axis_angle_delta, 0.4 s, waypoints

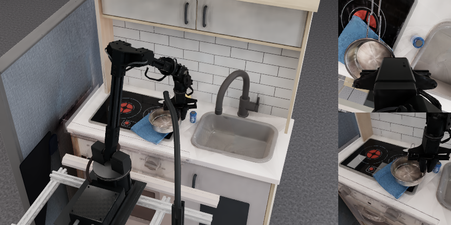R 305 -72 51, 1 0 -100, 43 -90 1, 6. Camera -728 -428 930, 73 28 -62, 35 -94 0

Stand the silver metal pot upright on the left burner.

position: 1.6 8.9 0.6; rotation: 0.03 0.00 -1.00 13.1; gripper: 0.0
